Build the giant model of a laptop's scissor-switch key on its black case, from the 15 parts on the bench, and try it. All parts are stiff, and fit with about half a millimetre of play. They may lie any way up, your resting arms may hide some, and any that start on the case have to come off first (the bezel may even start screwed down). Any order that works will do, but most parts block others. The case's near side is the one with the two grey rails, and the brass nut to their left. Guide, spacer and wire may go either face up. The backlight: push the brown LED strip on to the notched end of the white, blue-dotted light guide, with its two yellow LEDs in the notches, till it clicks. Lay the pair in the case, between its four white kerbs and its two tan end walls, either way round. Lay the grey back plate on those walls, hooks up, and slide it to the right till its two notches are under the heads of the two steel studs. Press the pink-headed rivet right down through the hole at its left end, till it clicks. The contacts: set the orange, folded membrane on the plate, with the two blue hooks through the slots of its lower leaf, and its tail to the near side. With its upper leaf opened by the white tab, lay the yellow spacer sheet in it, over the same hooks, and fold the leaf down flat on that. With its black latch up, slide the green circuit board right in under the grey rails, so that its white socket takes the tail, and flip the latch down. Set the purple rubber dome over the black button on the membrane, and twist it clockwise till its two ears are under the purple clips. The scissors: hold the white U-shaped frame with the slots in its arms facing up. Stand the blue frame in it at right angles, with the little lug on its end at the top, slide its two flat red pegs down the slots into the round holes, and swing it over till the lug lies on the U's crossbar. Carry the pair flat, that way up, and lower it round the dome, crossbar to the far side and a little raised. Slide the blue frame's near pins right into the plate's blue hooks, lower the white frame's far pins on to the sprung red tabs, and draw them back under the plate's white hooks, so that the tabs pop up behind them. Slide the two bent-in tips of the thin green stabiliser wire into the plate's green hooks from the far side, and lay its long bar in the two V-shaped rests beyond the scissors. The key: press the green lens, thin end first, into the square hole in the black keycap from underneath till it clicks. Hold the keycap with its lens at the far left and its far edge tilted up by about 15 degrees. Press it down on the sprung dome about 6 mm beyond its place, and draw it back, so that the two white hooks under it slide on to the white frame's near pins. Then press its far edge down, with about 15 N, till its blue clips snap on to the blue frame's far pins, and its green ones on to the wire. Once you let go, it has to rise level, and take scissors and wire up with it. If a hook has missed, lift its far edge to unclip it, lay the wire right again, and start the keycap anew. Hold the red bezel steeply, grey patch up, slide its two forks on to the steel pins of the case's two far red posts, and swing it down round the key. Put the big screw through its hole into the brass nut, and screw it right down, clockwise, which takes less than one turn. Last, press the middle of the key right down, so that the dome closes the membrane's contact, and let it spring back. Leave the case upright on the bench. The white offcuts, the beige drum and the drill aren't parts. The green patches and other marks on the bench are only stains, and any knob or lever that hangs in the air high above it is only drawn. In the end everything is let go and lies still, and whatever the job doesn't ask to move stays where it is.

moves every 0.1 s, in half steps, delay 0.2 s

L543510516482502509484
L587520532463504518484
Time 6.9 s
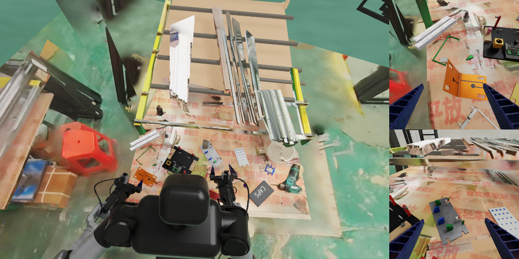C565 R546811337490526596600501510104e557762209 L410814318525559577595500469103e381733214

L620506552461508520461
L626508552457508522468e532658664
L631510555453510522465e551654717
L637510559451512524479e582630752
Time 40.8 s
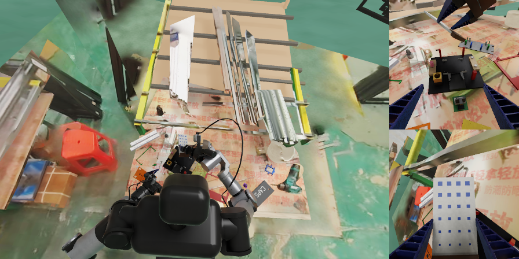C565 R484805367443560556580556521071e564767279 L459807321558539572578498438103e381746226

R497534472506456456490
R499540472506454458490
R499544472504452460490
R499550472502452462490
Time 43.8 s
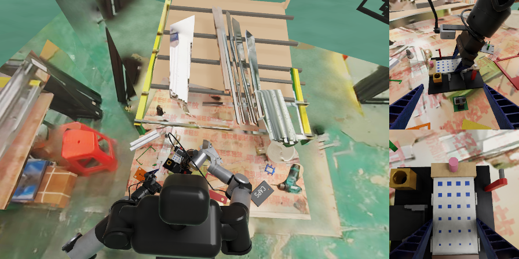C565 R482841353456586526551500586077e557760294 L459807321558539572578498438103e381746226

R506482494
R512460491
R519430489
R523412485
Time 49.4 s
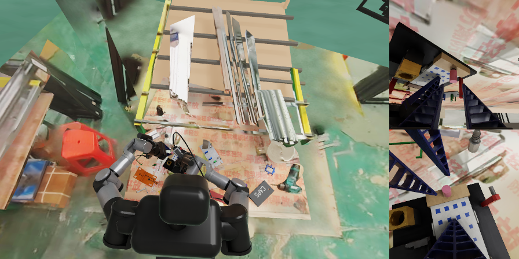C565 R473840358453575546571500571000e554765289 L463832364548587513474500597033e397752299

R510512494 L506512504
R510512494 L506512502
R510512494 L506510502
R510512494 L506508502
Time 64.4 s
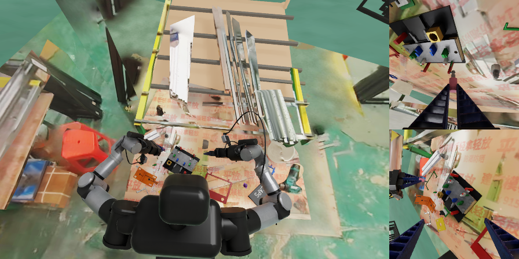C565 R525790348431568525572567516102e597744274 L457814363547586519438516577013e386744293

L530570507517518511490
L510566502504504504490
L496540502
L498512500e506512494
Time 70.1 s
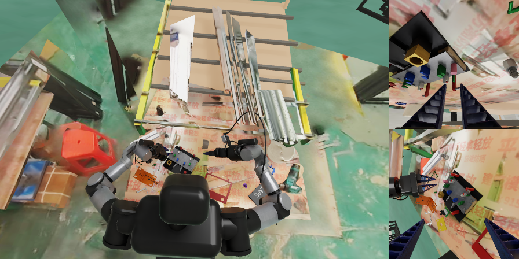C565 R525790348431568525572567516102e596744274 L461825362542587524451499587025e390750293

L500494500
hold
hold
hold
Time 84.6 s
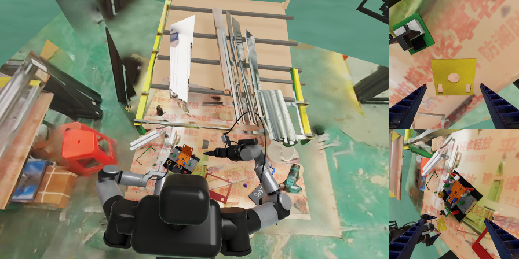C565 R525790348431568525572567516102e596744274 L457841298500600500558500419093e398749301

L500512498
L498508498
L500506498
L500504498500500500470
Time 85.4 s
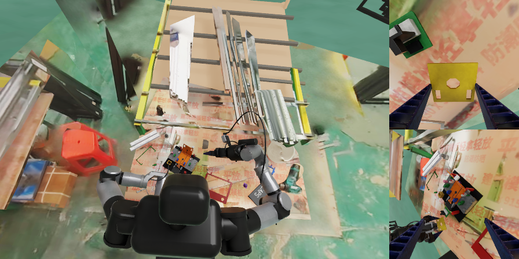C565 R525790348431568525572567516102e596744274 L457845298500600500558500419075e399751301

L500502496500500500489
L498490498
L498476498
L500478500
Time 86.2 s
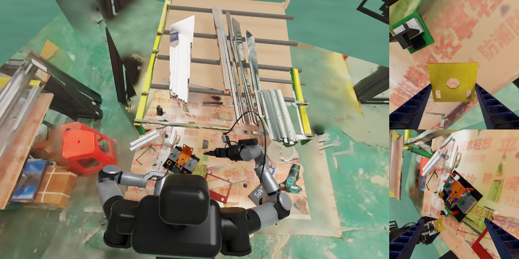C565 R525790348431568525572567516102e596744274 L457840297500600501558500419075e398749301

L500496500e496506494
Le496506494
hold
hold
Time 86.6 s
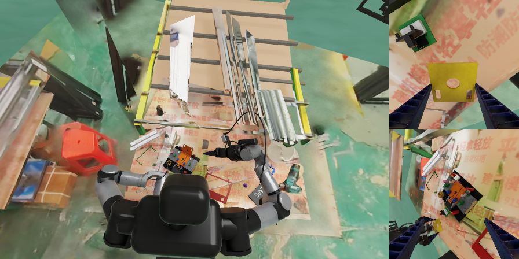C565 R525790348431568525572567516102e596744274 L457838297500600501559500419075e397749301

hold
L505458518500488500490
L512416537498474500490
L530420576502474498490
L541442594502476498490
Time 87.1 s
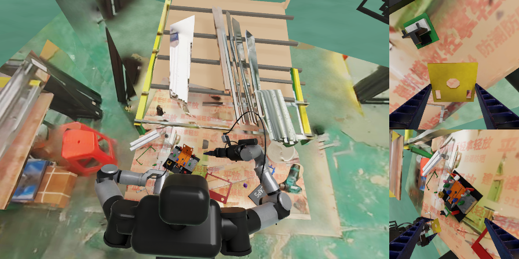C565 R525790348431568525572567516102e596744274 L457832299499600499564500423075e398747303

L547462604502476500490
L549474609502480500490
L549486609500482500490
L551492611500482500490
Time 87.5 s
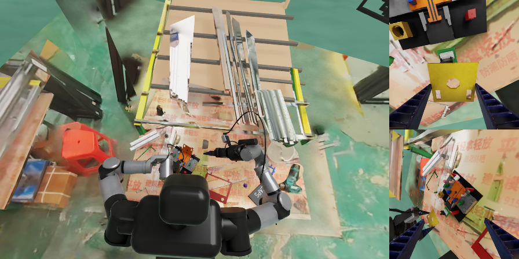C565 R525790348431568525572567516102e596744274 L466821317500600500576499435075e405742310

L551498609500484500490
L551502609502484500490
L545516598502486500490
L540526588500488500490
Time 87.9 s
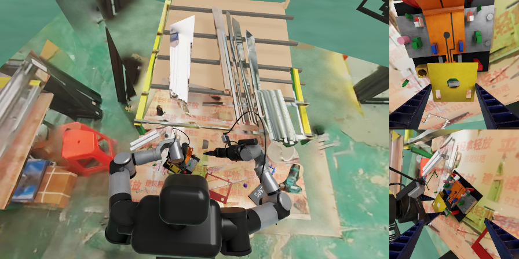C565 R525790348431568525572567516102e596744274 L477820339501600500582499443075e420740316

L518544549498492502490
L501556518
L494538502
L496512500
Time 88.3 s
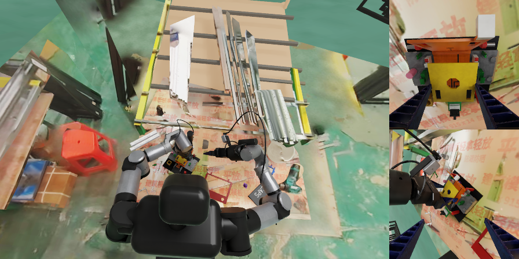C565 R525790348431568525572567516102e596744274 L484829353501600500585499448075e435740318

hold
hold
hold
L500504502
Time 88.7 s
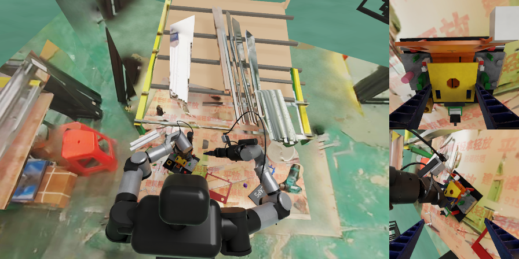C565 R525790348431568525572567516102e596744274 L483830353500600499586499449075e437741317

L500508500
L498512500
L498512500
L496510496
L496506492
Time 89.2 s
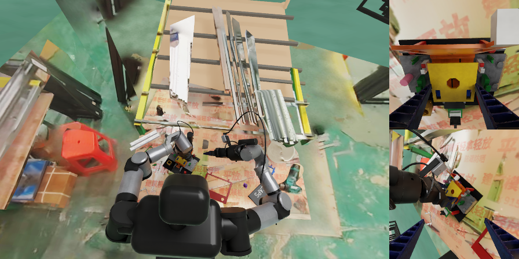C565 R525790348431568525572567516102e596744274 L484832353501600500586499448075e437742317

L496508494
L496510500
L498510500
L498510498
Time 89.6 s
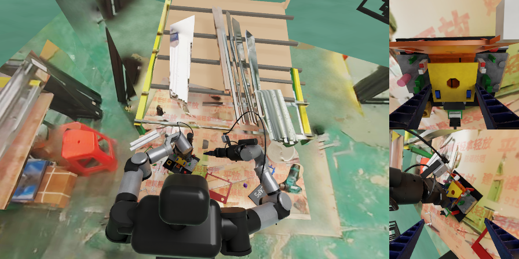C565 R525790348431568525572567516102e596744274 L483833353501600500586499448075e437743316

L498512498
L498512500
L498512500
L498512500
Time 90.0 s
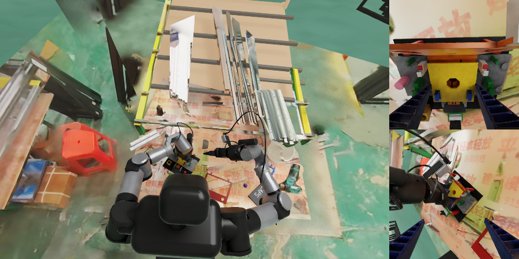C565 R525790348431568525572567516102e596744274 L483835353501600500586499448075e438743316

L500508498
L500506500
L500506500e496494504
L498504500e494494504
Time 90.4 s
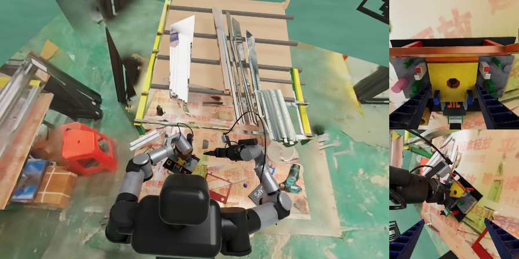C565 R525790348431568525572567516102e596744274 L483837353500600500586499448075e439744316

hold
hold
hold
hold
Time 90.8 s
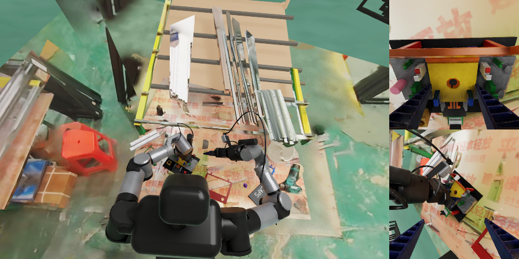C565 R525790348431568525572567516102e596744274 L483837353500600499586499448075e439743316

L498500500502498500514
L500500500502500498514
L500502500500502500510
hold
L498490500
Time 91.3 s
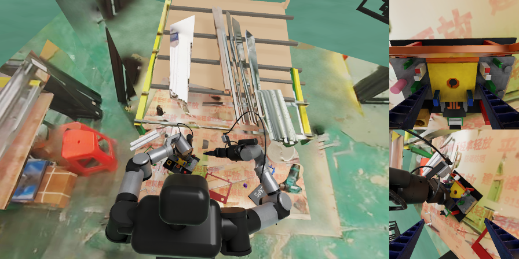C565 R525790348431568525572567516102e596744274 L483837353501600500586499448086e438743316

L498478498
L500470500
L504470500
L504470500
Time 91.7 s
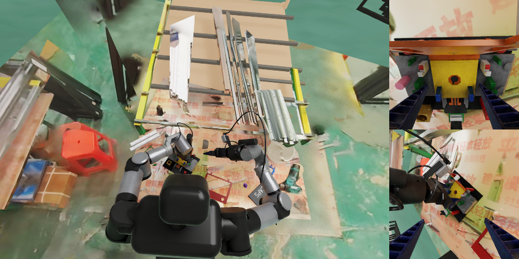C565 R525790348431568525572567516102e596744274 L483834353500600500586500449087e437742317

L504470500
L504470500
L504470498
L502468498
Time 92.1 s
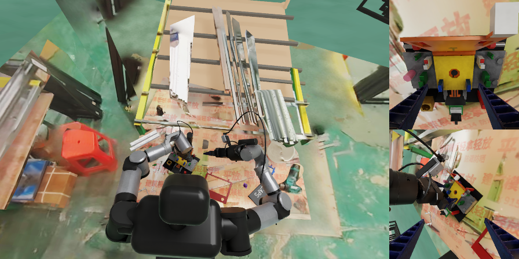C565 R525790348431568525572567516102e596744274 L483829353500600500586500449087e435740318

L502468500
L502470500
L504482500
L504492500
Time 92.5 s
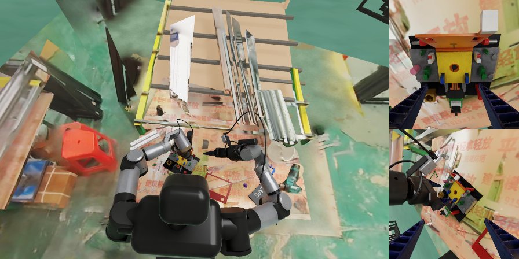C565 R525790348431568525572567516102e596744274 L483822353500600500586500449087e433737319

hold
hold
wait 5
L506474508502464496483
L513450517504430494483
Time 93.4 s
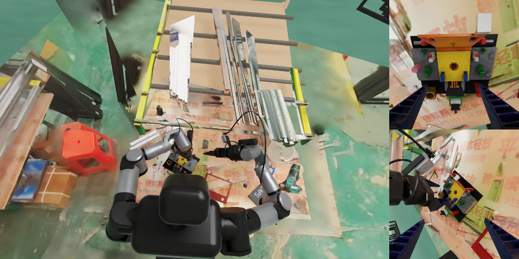C565 R525790348431568525572567516102e596744274 L483821353500600500586500448087e432736320

L515446523506422494473
L515454523506422494481
L513462523504422494490
L513466523504424494500
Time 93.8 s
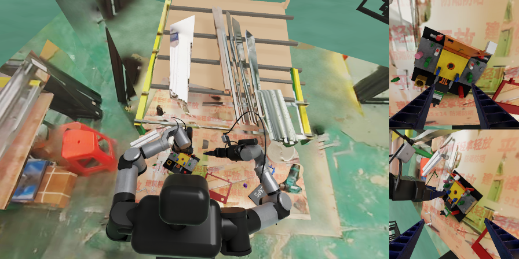C565 R525790348431568525572567516102e596744274 L486811356503600505600497503055e431734320

L513474523504424492481
L513478523502422490481
L511484521500422490472
L511488521500422490481
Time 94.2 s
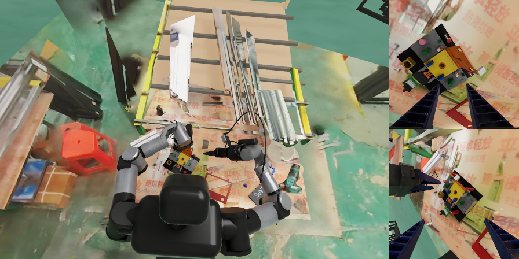C565 R525790348431568525572567516102e596744274 L488806361504600509585492553042e431733321

L509494520498422490472
L509496520499422488481
L509502520499422486494
L509506520497424486500
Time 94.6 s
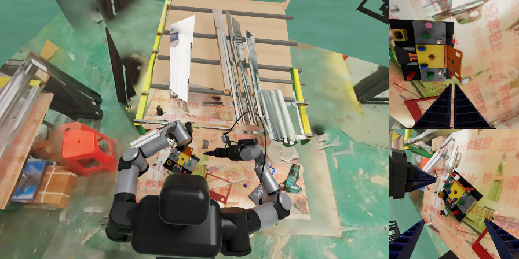C565 R525790348431568525572567516102e596744274 L491803366506599512531487594000e432735320

L509512520495424486500
L509516520495422484500
L507524518495422484500
L507530518495422484500
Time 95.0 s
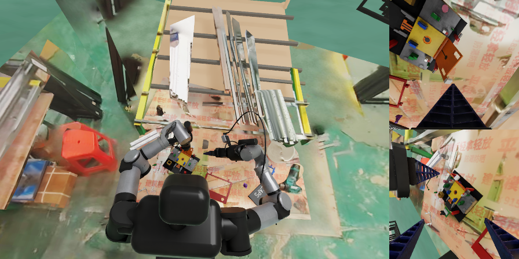C565 R525790348431568525572567516102e596744274 L493804370509599514480489597000e433738319

L505548516493430484500
L503564514493440486500
L490562496496466494500
L483550477498492498500
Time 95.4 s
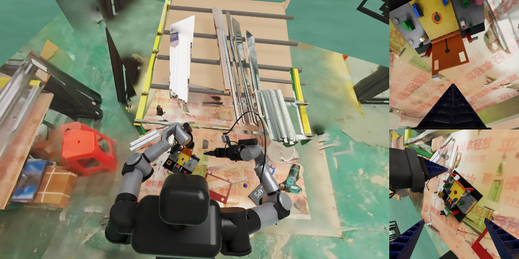C565 R525790348431568525572567516102e596744274 L495812374513598516431498572000e435744316

L474520461
L468496450
L469494444
L469502442
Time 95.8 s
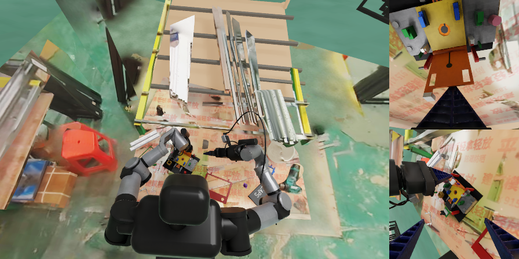C565 R525790348431568525572567516102e596744274 L491819368514598515424501565000e430750312

L467516444
L469524446
L470536450
L474544455
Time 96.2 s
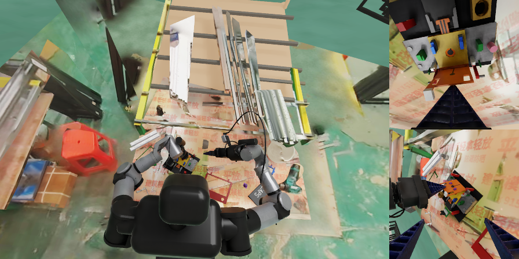C565 R525790348431568525572567516102e596744274 L485820357514598516424501565000e420755306

L480552463
L483558471
L487550481
L489542487
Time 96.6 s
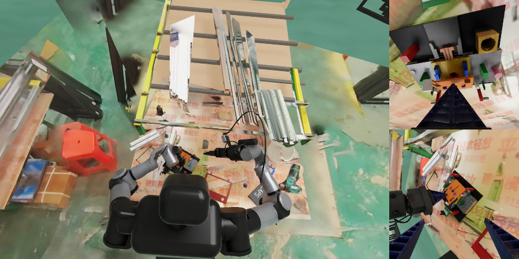C565 R525790348431568525572567516102e596744274 L480829349515598516425501566000e414760300

L494526494
L498516496
L500506500
L498504500
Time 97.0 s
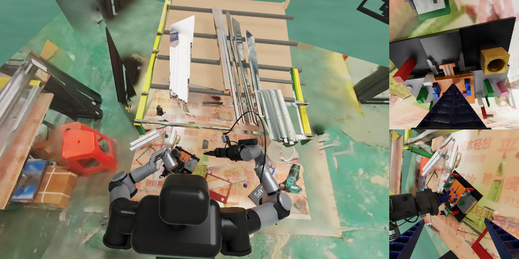C565 R525790348431568525572567516102e596744274 L479835347514598515424501566000e413762297

L498478498
L498454498
L502438504
L500438504
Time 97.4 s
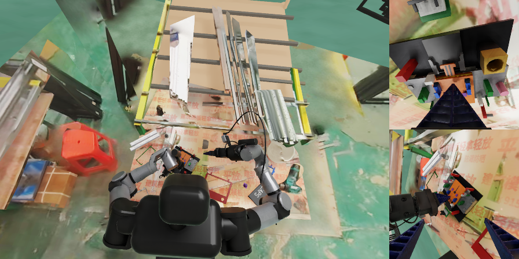C565 R525790348431568525572567516102e596744274 L479833346514598515424501566000e413762297

L500464502
L502488502
hold
hold
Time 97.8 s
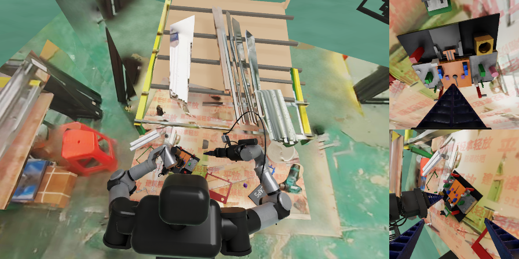C565 R525790348431568525572567516102e596744274 L479824347514598516425501566000e412760299

hold
L480506465494492506531
L461510430488486509531
L456512414485486511540
L456510416485486511526
L456510416485486511513
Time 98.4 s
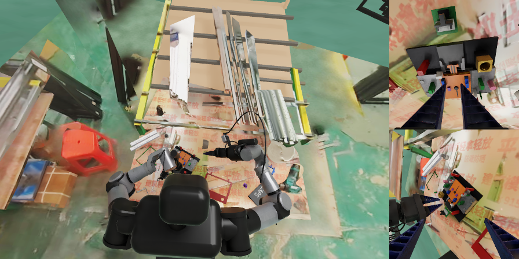C565 R525790348431568525572567516102e596744274 L474825338509599510420501560032e410761296

L454512416485484511500e467496482
L474508451492492506500e476490497
L493502488
hold
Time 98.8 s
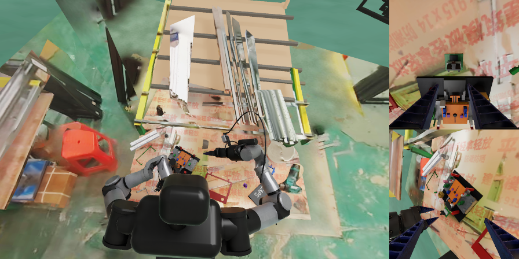C565 R525790348431568525572567516102e596744274 L465827320500600500414500551051e405763291

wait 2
L500512500
L500524500
L498532498
L498532498e494492508
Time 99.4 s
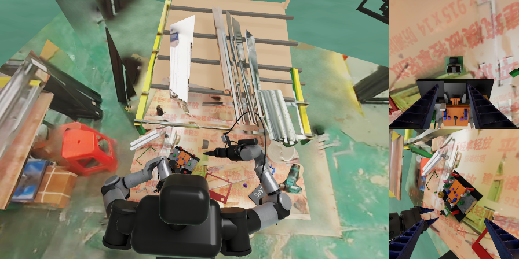C565 R525790348431568525572567516102e596744274 L465828321501600501414500551051e404762291

L498526498e491488512
L494524502
L498528500
L498530500
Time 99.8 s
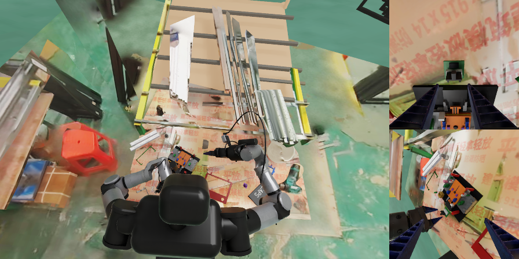C565 R525790348431568525572567516102e596744274 L465834321501600501414500551051e404762292

L498528498
L498518500
L498516498
L498518500
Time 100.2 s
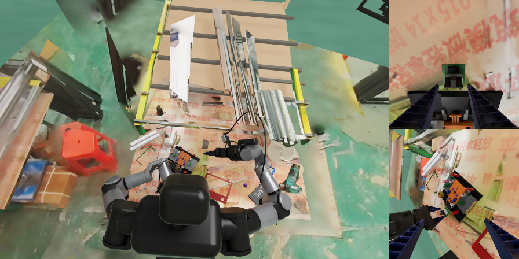C565 R525790348431568525572567516102e596744274 L465839321501600500414500551051e404763291

L496520498
L498514498
L500510498
L500508500
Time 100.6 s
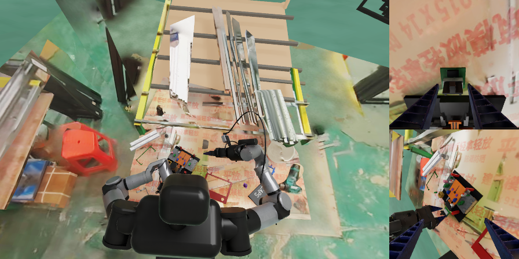C565 R525790348431568525572567516102e596744274 L465842321500600500414500551051e405763290

L498504500502498500470
L498502500502498500470
L498502498500500500482e496494506
L498502500500500500488e498494506
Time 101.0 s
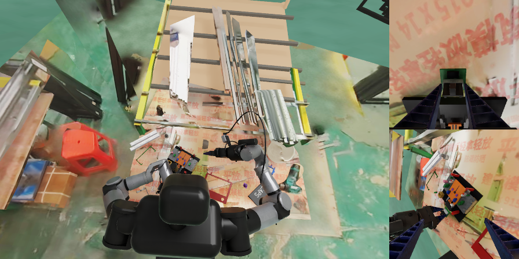C565 R525790348431568525572567516102e596744274 L465843321501600501414500551037e405764290

L498502500500500500488
L498502500500500500488
L498490500
L498478500
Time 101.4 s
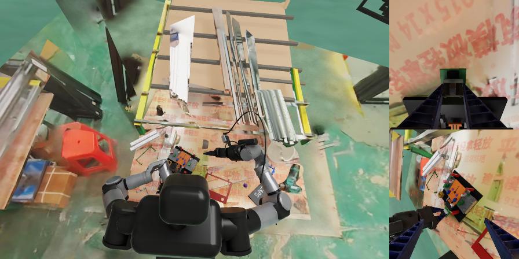C565 R525790348431568525572567516102e596744274 L465843321501600501414500551034e404763291

L500478502
L500478502
L498474500
L500478502
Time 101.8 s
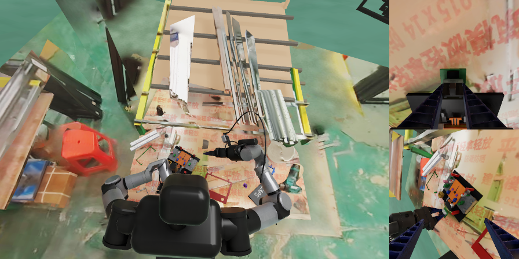C565 R525790348431568525572567516102e596744274 L465839321501600501414500551034e404762291

L500490502
hold
hold
hold
